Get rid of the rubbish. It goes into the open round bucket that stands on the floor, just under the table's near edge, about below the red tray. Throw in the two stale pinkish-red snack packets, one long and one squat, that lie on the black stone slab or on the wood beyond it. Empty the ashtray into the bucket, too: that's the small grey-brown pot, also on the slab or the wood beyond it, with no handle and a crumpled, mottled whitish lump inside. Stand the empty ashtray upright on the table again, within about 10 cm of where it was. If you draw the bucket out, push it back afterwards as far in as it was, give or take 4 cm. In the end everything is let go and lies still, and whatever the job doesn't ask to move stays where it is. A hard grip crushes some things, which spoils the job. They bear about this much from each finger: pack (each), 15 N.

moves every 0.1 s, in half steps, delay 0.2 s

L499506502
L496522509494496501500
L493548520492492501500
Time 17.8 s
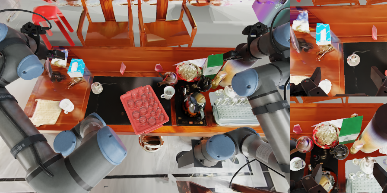C562 R602644380501588548600500498087 L383644387503588547600499496087

L493576532486488502500
L496598542485486506500
L504616548483482510500
L515632551485478514500
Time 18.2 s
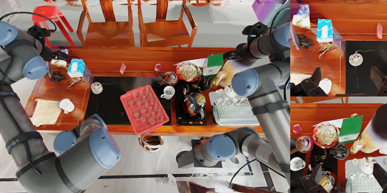C562 R602644380501588548600500498087 L382654391499591542600500501087

L529642549486476515500
L544646545491474518500
L557644535497474520500
L566640522505474524500
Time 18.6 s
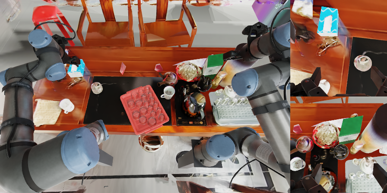C562 R602644380501588548600500498087 L385677400486593533599509514087

L572630507509476524500
L575616493515476524500
L572598481517480520500
L565582473521482518500
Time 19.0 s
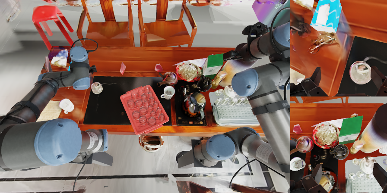C562 R602644380501588548600500498087 L397702403468589532593523530087

L555564469522486514500
L545550469522488511500
L533532472517492508500
L520520483509496504500
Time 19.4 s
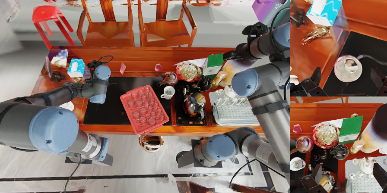C562 R602644380501588548600500498087 L408716399455580539586527543087

L509508492
L501504498
hold
hold
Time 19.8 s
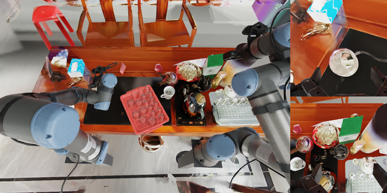C562 R602644380501588548600500498087 L412719396452577542584527547087

hold
L500506500504496501500
L502520501516486499500
L503538500531472498500
L503548492542464497500
L501548486546462495500
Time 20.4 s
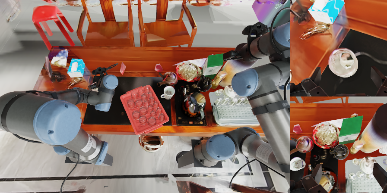C562 R602644380501588548600500498087 L412720396450575543583525550087

L500538480543468492500
L499526484532478494500
L500512490515490496500
hold
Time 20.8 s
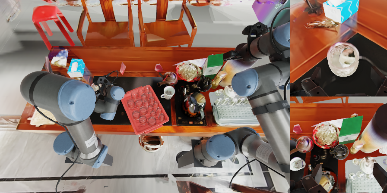C562 R602644380501588548600500498087 L412729394442564550569506572087

hold
hold
hold
L491504508
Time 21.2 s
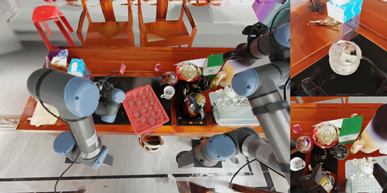C562 R602644380501588548600500498087 L412730393441562552566500575087

L484512515
L480518520
L482520521
L482518521
L483516520
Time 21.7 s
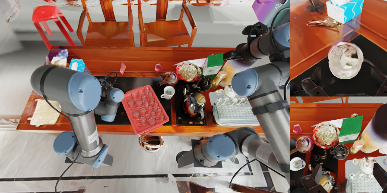C562 R602644380501588548600500498087 L409732395441562552566500575087

L482516517
L482518517
L482520517
L484520515
